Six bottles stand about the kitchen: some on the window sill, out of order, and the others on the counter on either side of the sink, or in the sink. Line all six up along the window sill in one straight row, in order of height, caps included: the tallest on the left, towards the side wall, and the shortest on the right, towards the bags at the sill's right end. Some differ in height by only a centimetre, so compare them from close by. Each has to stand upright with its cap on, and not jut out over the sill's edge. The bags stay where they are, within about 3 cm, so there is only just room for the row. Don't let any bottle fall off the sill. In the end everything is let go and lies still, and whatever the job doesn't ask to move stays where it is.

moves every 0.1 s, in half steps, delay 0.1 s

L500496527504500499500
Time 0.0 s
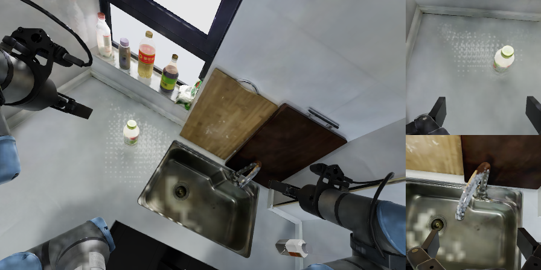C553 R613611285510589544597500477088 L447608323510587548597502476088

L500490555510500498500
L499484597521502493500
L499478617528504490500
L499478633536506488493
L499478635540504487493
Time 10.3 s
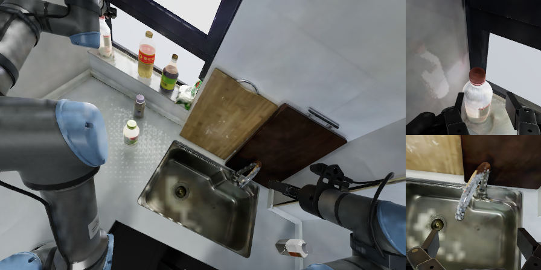C553 R613611285510589544597500477088 L426614450486564576598500517049

L491516526
L496506511
hold
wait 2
L494514518
L491530533
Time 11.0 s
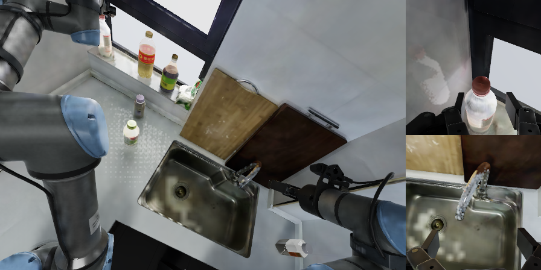C553 R613611285510589544597500477088 L424616455486564576598500518049

L487546552
L486550558
L488540550
L493530534
L497514515498498500460
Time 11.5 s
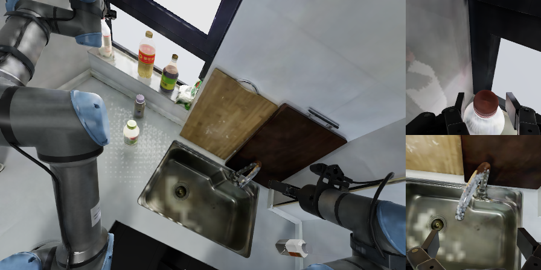C553 R613611285510589544597500477088 L422625465486564576598500518049

L500508508500498500460
L500502502500500500460
L502504500500500500471
L500504500498500498472
L500502500498500498472
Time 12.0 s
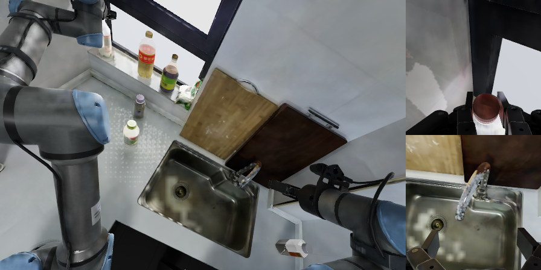C553 R613611285510589544597500477088 L421626466485564575598500519029

L500502500500500500472
hold
hold
hold
hold
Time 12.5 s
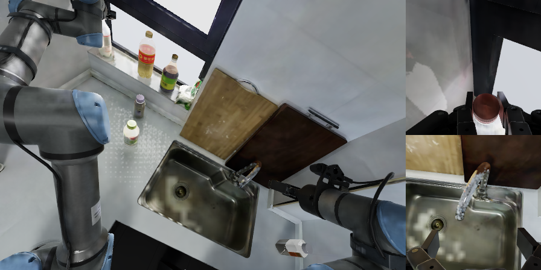C553 R613611285510589544597500477088 L421626466485564575598500519029

L504492499
L508480498500502500490
L517470494500506500490
L527464492500508500490
L538468488500510500490
L544476486500512500490
L555480482502514500490
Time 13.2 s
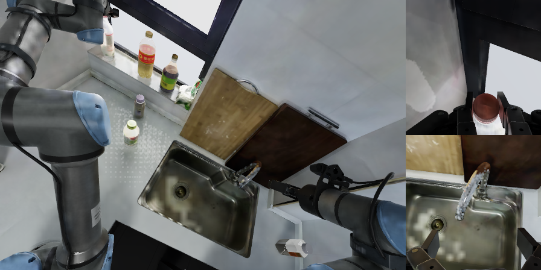C553 R613611285510589544597500477088 L427622464490565575599500513029

L561484478502516500490
L573486476502518500490
L576488473502520502490
L578492475502520502490
L573496476502520502490
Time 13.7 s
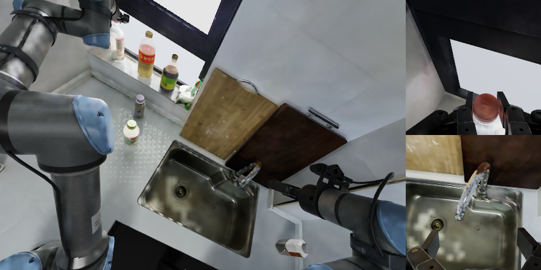C553 R613611285510589544597500477088 L441620460500565576600500501029

L567500479500518500490
L563502478500518500490
L553506482500514500490
L546512484502512500490
L534516488502508500490
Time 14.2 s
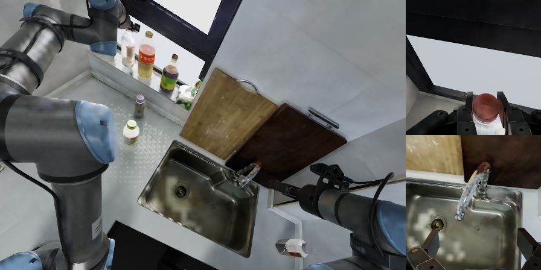C553 R613611285510589544597500477088 L454622455509565575599500488029

L526518490502508500490
L513516495
L508514498
L502506500
L502506500
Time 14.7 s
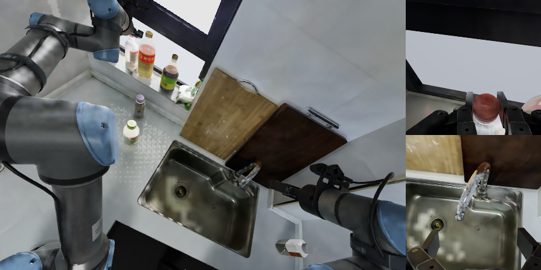C553 R613611285510589544597500477088 L458626454513564576599500484029

L502506500
L502506500
L502506500
L500506500
L500506500
L500506500
L502504500498500500520
L502504500498500500520
L499492484500500500520
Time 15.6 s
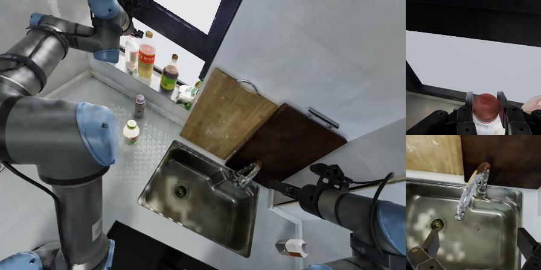C553 R613611285510589544597500477088 L459626454513564576599500484033

L495476468500500500512
L500466453
L503464450502502500500
L514472450
L520474451504504501500
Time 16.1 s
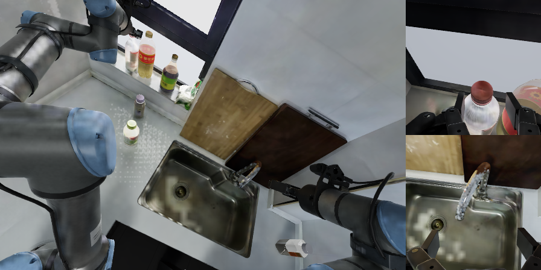C553 R613611285510589544597500477088 L459622446513564575599499483049

L531478452
L538480451502504500500
L545480455502504500500
L550482458504506499500
L561482460504506499500
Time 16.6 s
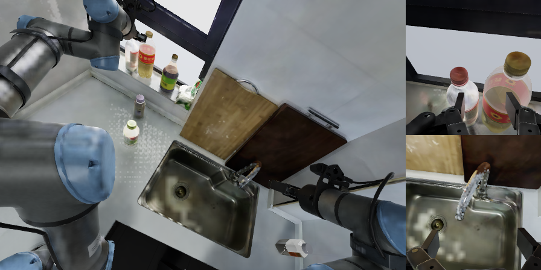C553 R613611285510589544597500477088 L467617434515563576598500480049

L569484458504506499500
L588480454504508499500
L601480449506508499500
L606478450506508499500
L602482453506508499500
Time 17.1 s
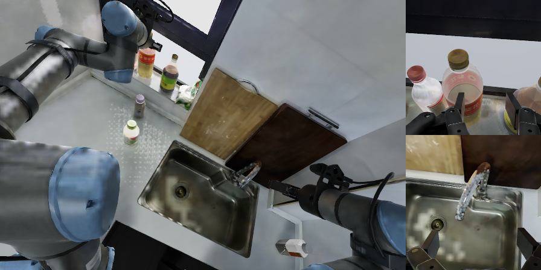C553 R613611285510589544597500477088 L484614425520560577597500475049

L590486464504506499500
L582492472504506499500
L561498489
L549504498504504499500
L534514513
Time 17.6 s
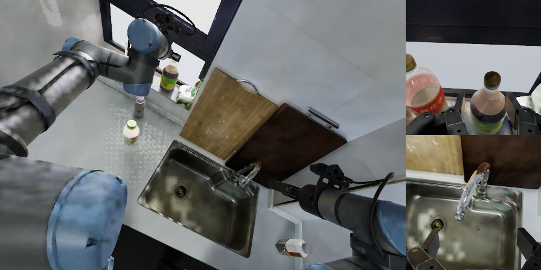C553 R613611285510589544597500477088 L503612419524558578596500471049

L527518523
L514516519
L506506509
hold
hold
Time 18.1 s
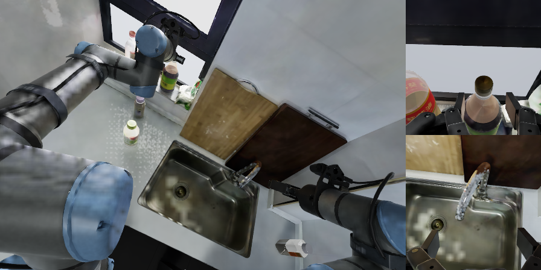C553 R613611285510589544597500477088 L507614422524557578595500470049

L506514517
L512526536
L520540555
L522544561
L519536551
L512524538
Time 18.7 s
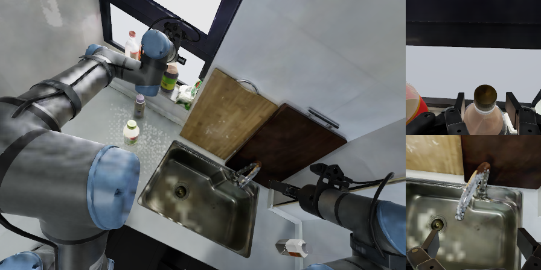C553 R613611285510589544597500477088 L510622432524557578595500470049

L508510517500500500460
L504506507500500500460
L502502500500500500460
L500500500500500500471
L500502500500500500472
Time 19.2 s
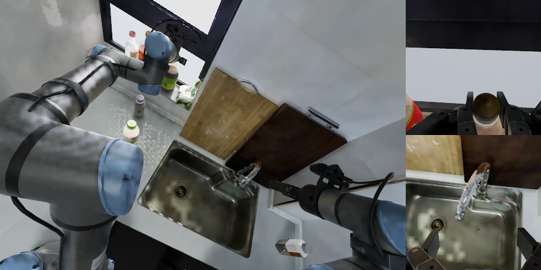C553 R613611285510589544597500477088 L511623434524557578595500470028

L500502500500500500472
L498486498500500500472
L495470497
L477460487
L463452479
L433462464
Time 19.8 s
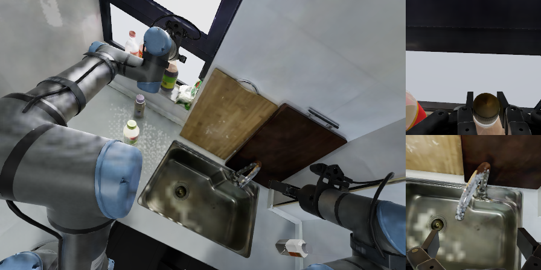C553 R613611285510589544597500477088 L508619432524558578595500470028

L414470455502498500490
L399480450
L402482454502496500490
L413486466
L421488474
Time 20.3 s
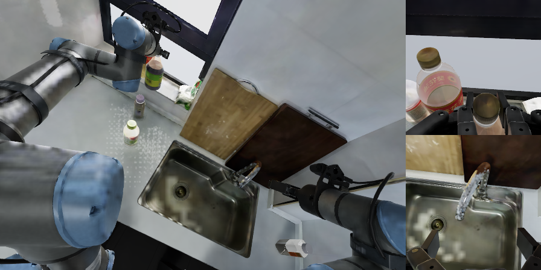C553 R613611285510589544597500477088 L489616423523558578596499472028

L426490488502498502490
L425492494
L426490506
L425490512502498500490
L409492526
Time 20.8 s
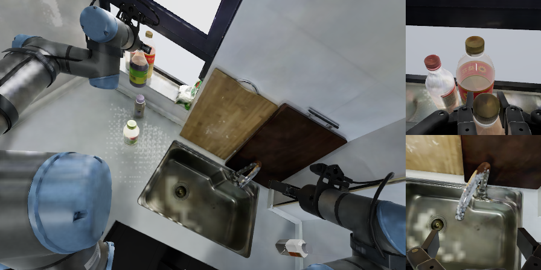C553 R613611285510589544597500477088 L472616422522558579596500473028

L394494538502496500490
L384496550
L387496553500496500490
L407496553
L427498549
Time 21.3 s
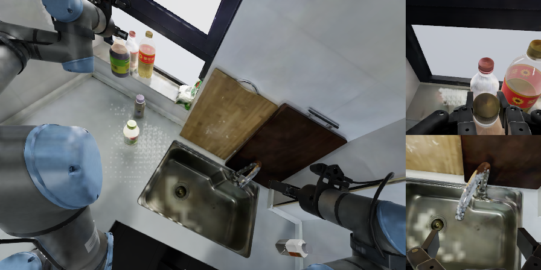C553 R613611285510589544597500477088 L446615432519558579597500476028

L449498548502498500490
L456498551
L468498558
L475500563
L491502570
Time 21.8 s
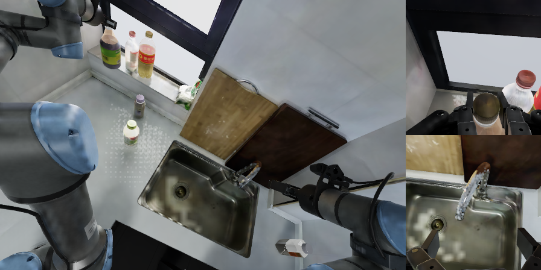C553 R613611285510589544597500477088 L437616444519557580597499477028

L499506572
L513512571
L520518565
L521524549
L518526535
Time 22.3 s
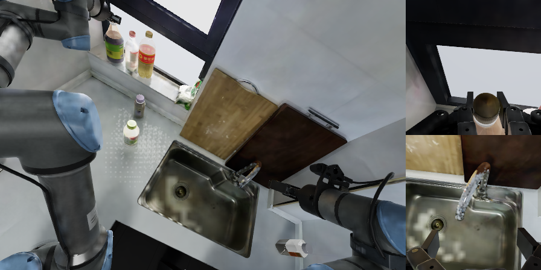C553 R613611285510589544597500477088 L439620458519557580597500477028

L508522517
L506516509
L500506502
hold
hold
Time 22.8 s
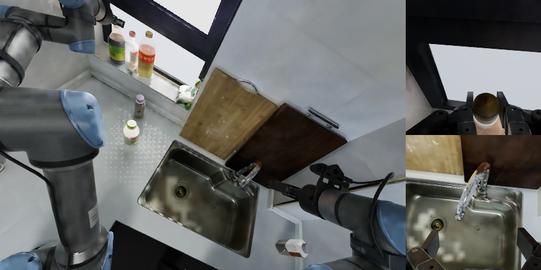C553 R613611285510589544597500477088 L440624461519557580597500477028

hold
L500502500500500500520
L500502500498500500521
L499490484498500500521
L495476468500500500512
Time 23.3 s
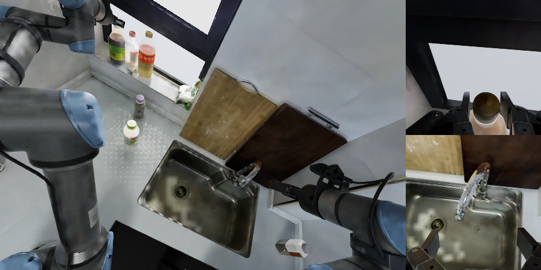C553 R613611285510589544597500477088 L440624461519558580597500477042

L499466457
L501462459
L516464460
L522466458
L536468457500498500500
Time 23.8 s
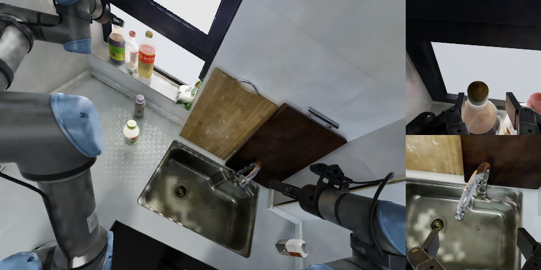C553 R613611285510589544597500477088 L441618452519557580597500477048

L544466458
L556464455500496502500
L560464454
L569464452500496500500
L575462451502496500500
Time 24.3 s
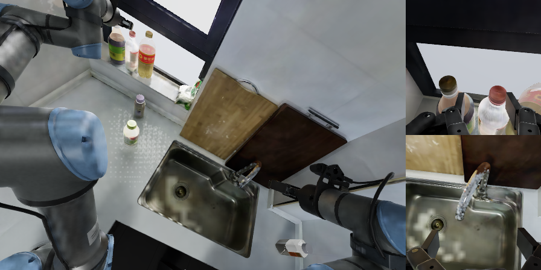C553 R613611285510589544597500477088 L454611442517558580598500479048

L576466453502494500500
L573468457
L563474468
L556478473500498500500
L544490486
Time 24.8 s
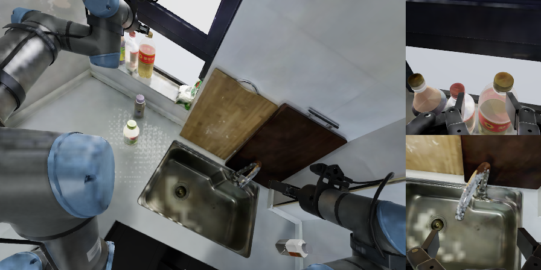C553 R613611285510589544597500477088 L468606434515557581598500482048

L541494493
L528504508500498500500
L521510520
L508510519
L504502507
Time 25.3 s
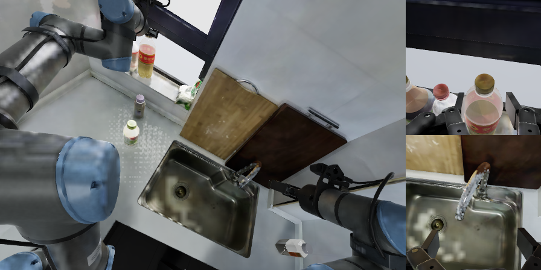C553 R613611285510589544597500477088 L475607434513558580599500484048

hold
hold
L500496500
L500496500
L500496500
L500496500
L500496500
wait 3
L504512518
L508526535
L512542557
L512550563
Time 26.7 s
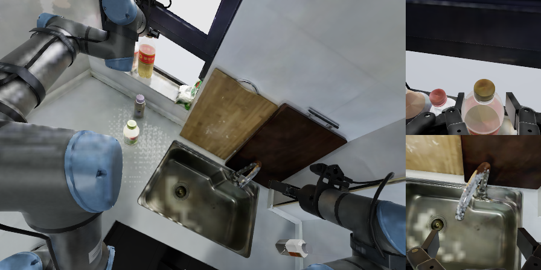C553 R613611285510589544597500477088 L476609439513557581599500484048

L510540553
L506530538
L504516518500500500460
L502512508500500500460
L502506500500500500460
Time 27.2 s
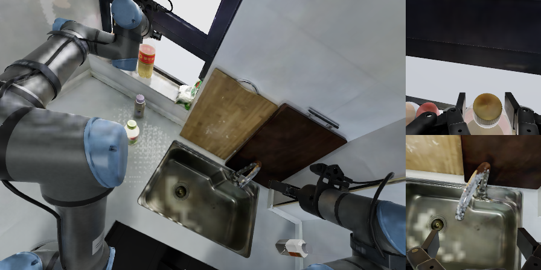C553 R613611285510589544597500477088 L477615448513557581599500484038

L502508500498500500470
L502508500498500500470
L500508500498500500470
L500508500
L500508500
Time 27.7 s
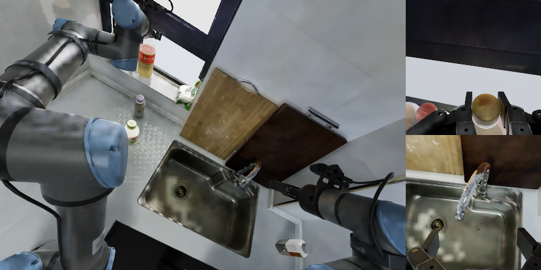C553 R613611285510589544597500477088 L478615448513557581599500484030

L500508500
L500506500
L502492498
L501478494
L500468480500498500490
L497460466502496500490
L489470449502494500490
L479476443500492500490
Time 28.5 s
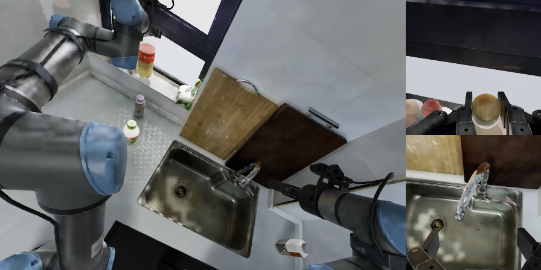C553 R613611285510589544597500477088 L477611444512558581599500485030

L465484442500492500490
L454484447500490500490
L446490459502492500490
L444492467502490500490
L436494479502490500490
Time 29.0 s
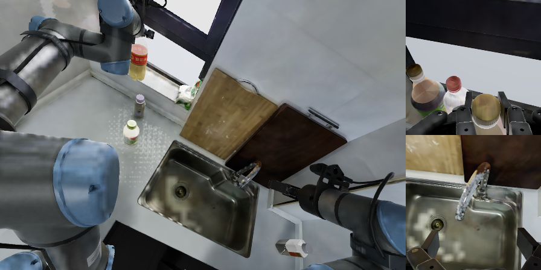C553 R613611285510589544597500477088 L468608432507558581600500492030

L433494484500490500490
L421494497500490500490
L417496504500490500490
L401496516502486500490
L392496522502484500490
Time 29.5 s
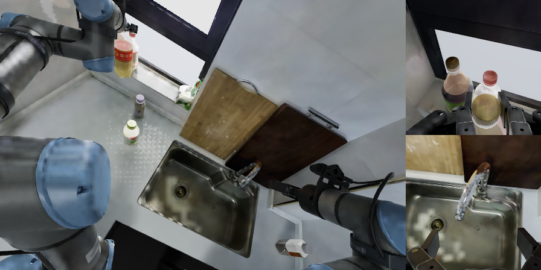C553 R613611285510589544597500477088 L450608431499558582600500501030

L388498529502482500490
L394498531500484500490
L409500534500486500490
L417500534500488500490
L431500540500488500490
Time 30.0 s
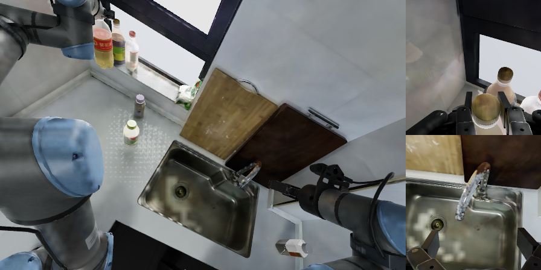C553 R613611285510589544597500477088 L429607437490557581599500512030

L438500542500490500490
L451500550500490500490
L458502552500492500490
L472504559500492500490
L481506562500494500490
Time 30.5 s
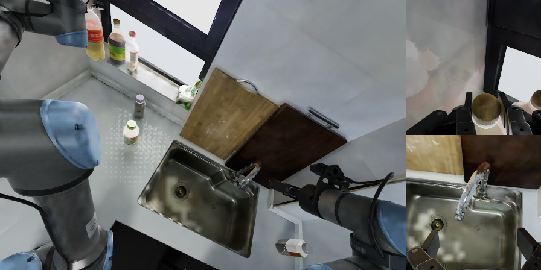C553 R613611285510589544597500477088 L417608447484558580598500520030

L495508569500494500490
L504510575500494500490
L512516575
L513518569500496500490
L514524552
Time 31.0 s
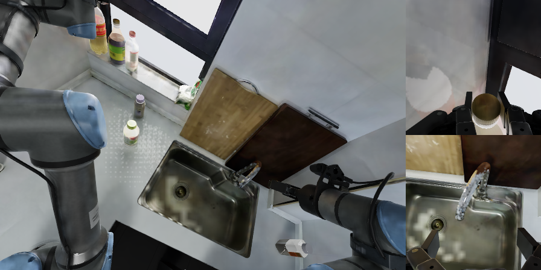C553 R613611285510589544597500477088 L416610463480558579597500524030

L511526541
L507526521
L502520510
L502512502
L500506500
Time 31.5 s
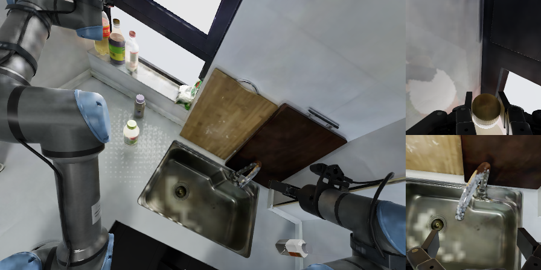C553 R613611285510589544597500477088 L418615470480558579597500525030

L500506500
L500506500
L500506500
L500506500
L500506500
L500506500
L500504500500500500521
L500504500500500500521
L505494485500500500521
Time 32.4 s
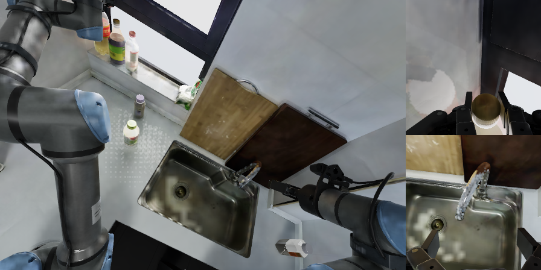C553 R613611285510589544597500477088 L418615470480557579597500525039

L509480467500500500513
L517478445
L523482438500504500500
L532500430500506500500
L537508426500508500500
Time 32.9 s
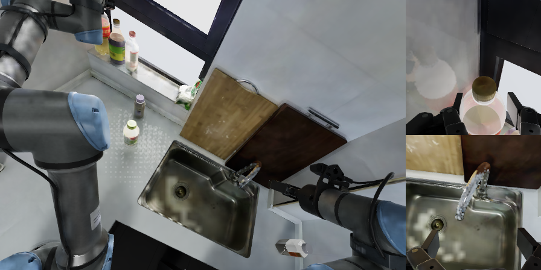C553 R613611285510589544597500477088 L421613460481558579597500524051

L539522426500508500500
L542526429500510500500
L552542421500514500500
L562552411500516500500
L573562402500518500500
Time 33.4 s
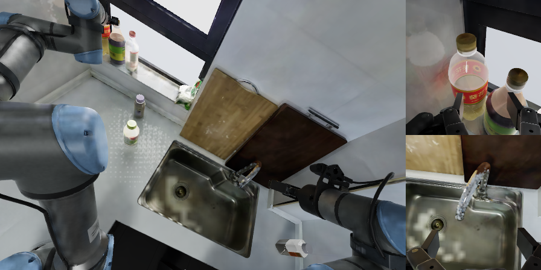C553 R613611285510589544597500477088 L430619443487558581599500516051

L573562404500518500500
L575566402500520500500
L575566402500520500500
L577568401500522500505
L575566404500520500505
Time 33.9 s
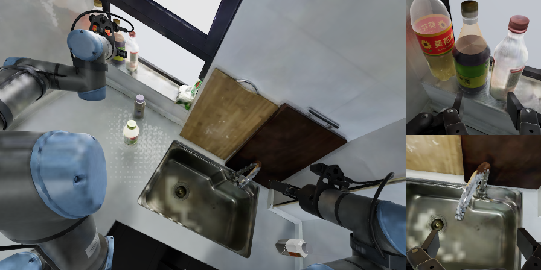C553 R613611285510589544597500477088 L447634421499558582600500501052

L575568404502520502506
L575568404502520502500
L575568404500520500500
L574566406500518500500
L565562422500514500500
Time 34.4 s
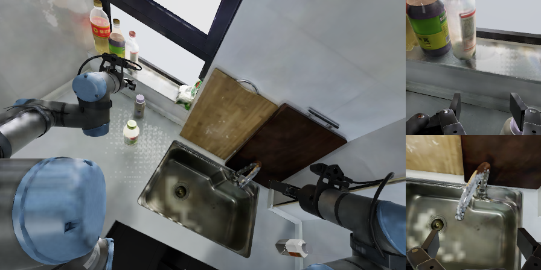C553 R613611285510589544597500477088 L464650399512557581599500486058

L558558436500512500500
L547550461500508500500
L542548475500508500500
L529542502
L520536516
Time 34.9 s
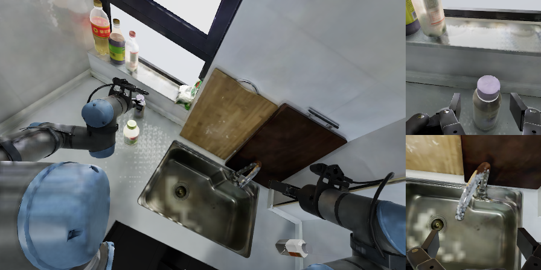C553 R613611285510589544597500477088 L475662388518557580598500478058

L510522518
L504508507
hold
hold
L504514520
L510526537
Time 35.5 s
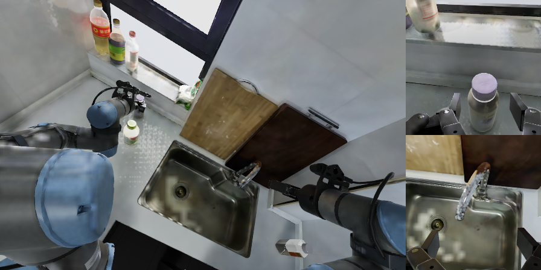C553 R613611285510589544597500477088 L477665390519557580597500477058

L517542558
L518546562
L514538552
L510526537
L506512517500500500460
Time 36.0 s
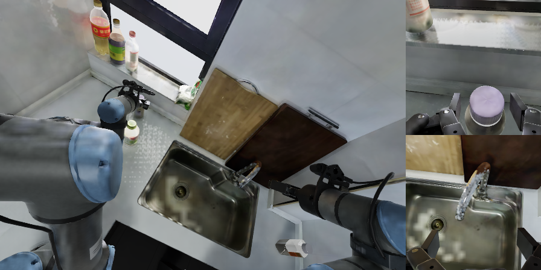C553 R613611285510589544597500477088 L480673402519557580597500477058

L504508507500500500460
L500502500500500500460
L500502500500500500461
L500502500500500500461
L500502500500500500461
